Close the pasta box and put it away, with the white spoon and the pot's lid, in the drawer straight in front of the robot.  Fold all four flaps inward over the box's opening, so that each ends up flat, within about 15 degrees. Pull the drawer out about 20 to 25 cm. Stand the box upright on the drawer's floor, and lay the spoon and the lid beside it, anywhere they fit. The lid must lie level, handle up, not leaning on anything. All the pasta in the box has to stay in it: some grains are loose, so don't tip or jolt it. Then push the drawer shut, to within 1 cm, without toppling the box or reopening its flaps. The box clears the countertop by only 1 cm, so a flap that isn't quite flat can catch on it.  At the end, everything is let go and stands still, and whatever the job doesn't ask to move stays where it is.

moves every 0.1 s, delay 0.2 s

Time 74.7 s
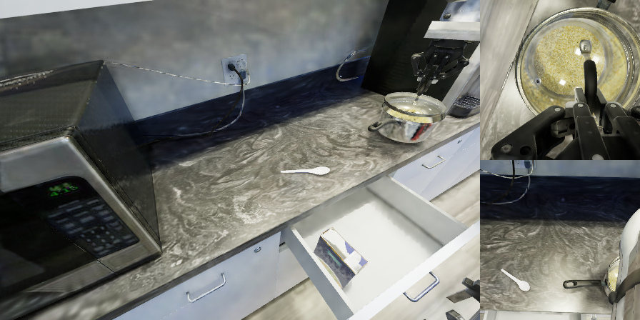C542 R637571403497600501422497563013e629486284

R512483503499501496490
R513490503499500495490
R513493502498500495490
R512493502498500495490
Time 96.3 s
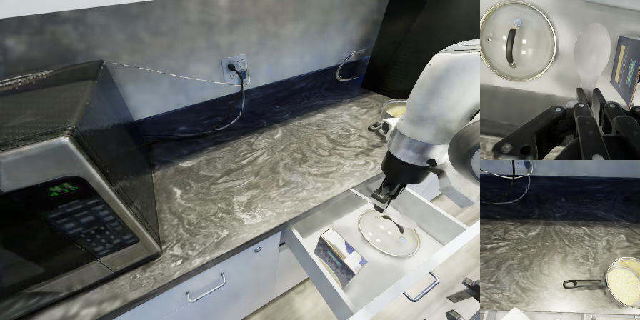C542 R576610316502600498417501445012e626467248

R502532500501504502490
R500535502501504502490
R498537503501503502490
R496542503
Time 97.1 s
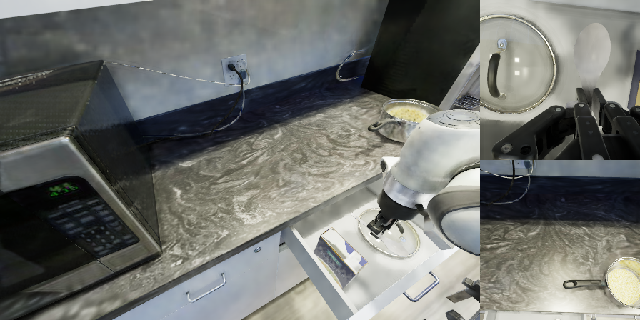C542 R579634312502600500415502448012e613475260

R498531510
R498530510
R497526510
R496523509
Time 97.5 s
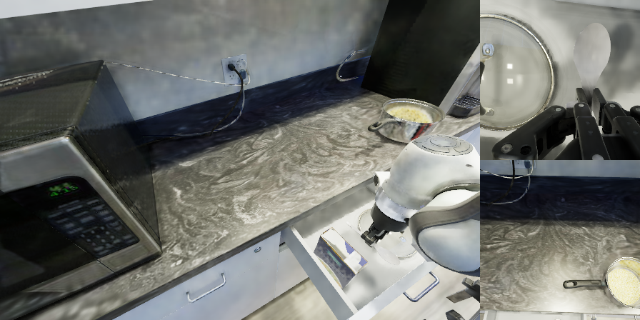C542 R579645312502600500415502448012e606481268

R497520509
R497517509
R498513509
R498510509
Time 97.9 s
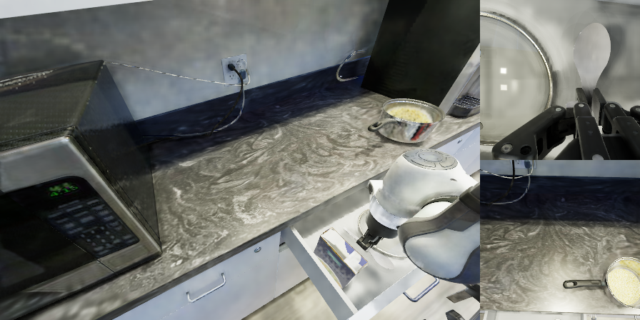C542 R579652312502600499415501448012e603486273

R498505509
R498504509
R498504509
R498505509
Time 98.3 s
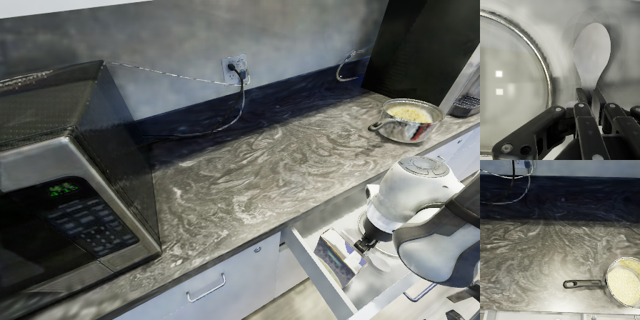C542 R578656312502600499415501448012e601490276

R499504508
R499502508
R499499508
R499497508
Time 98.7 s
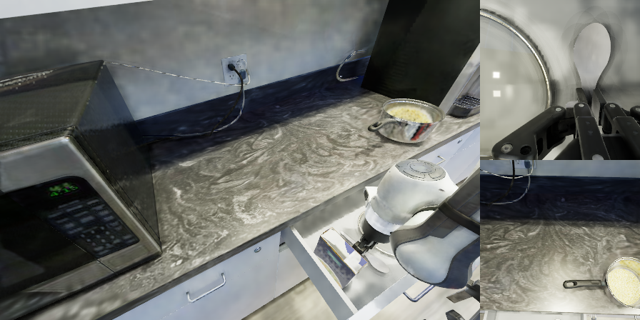C542 R578658312502600499415501448012e600492277

R499496508
R499496508
R499496507
R500497505
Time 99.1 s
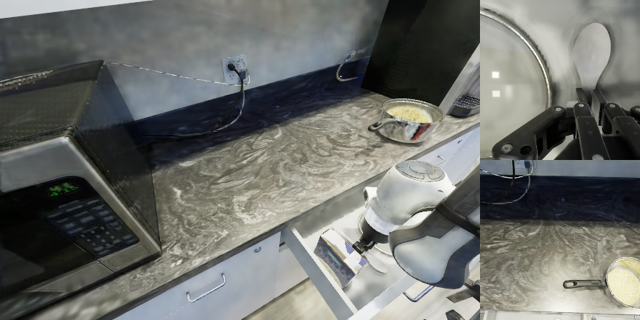C542 R578658313501600500414501448012e600492278

R500497502
R500498500
R499498500
R499498500
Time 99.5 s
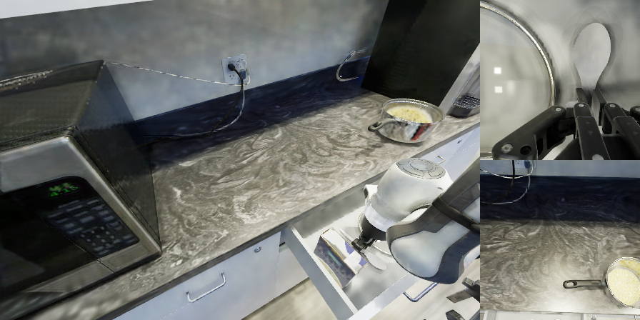C542 R578658315500600500414500449012e600492278

R499498500
R500498500
R500498500
R500498500
R500498500
R500498500
R500498499
R500498499
R500498499
R500498499
R500498499
R500498499
R500498499
R500498500
R500498500500500500516
R501498500500500500516
R501498500500500500516
R500498500500500500508
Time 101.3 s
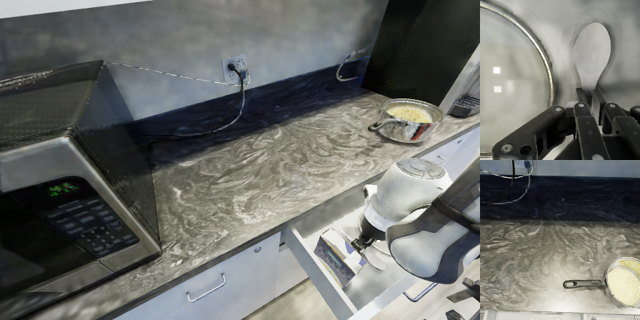C542 R578658315500600500414500449020e600492278

R500498500
R500498500
R501498500
R501498500
R501498499
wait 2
R501477499
R501455499
R502434498
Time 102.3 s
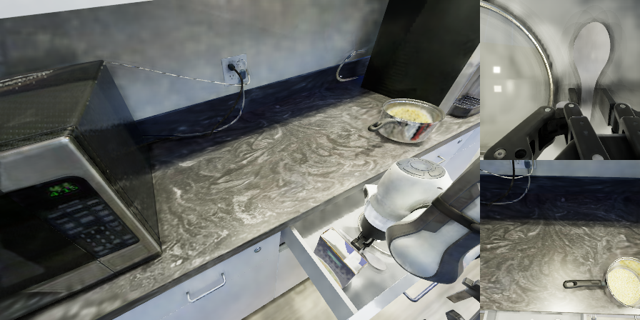C542 R578658315500600501414500449028e602490276

R504420496
R504414490
R504413484
R503422467498501498472
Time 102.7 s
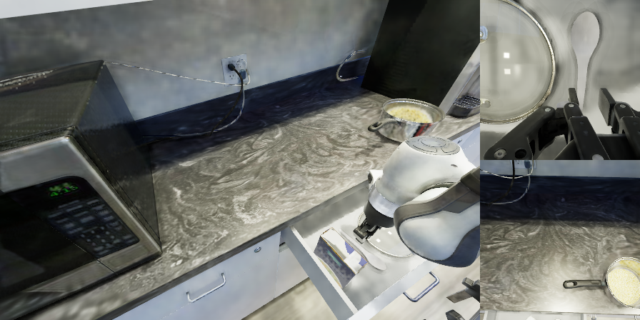C542 R576640317499600501414500449028e609480266

R503431453498503498472
R502453445498503498475
R502471442498504497485
R502484444498504497495
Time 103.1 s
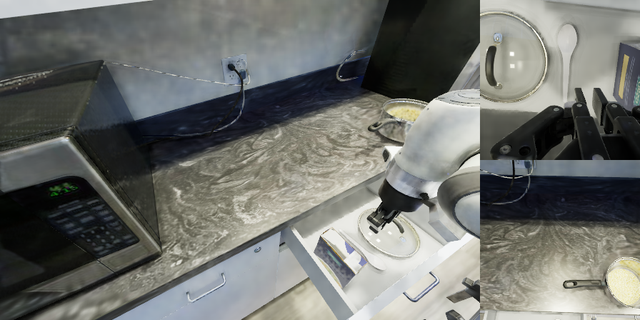C542 R575621310499600499414499449010e621469252

R503492460499503497500
R501496463500503497500
R500498461500503497500
R498498455499503497500
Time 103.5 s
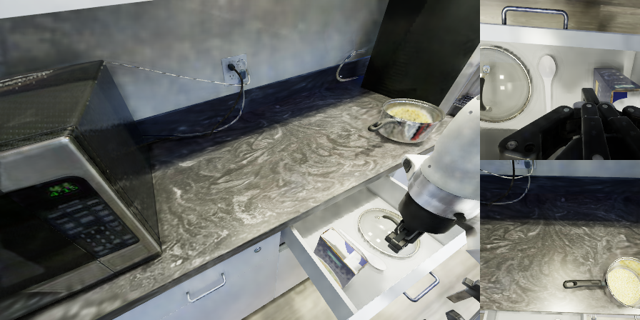C542 R574616294500600497413498451000e630465241

R499497465500503497500
R498497464500503498500
R498497461499504498500
R497498455499504498500
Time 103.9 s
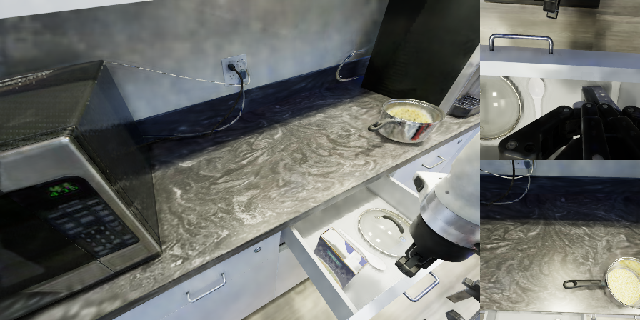C542 R573616283501600496412499452000e633464238

R497498464499504498500
R496510471500504499500
R495523477500504499500
R494527483500504499500
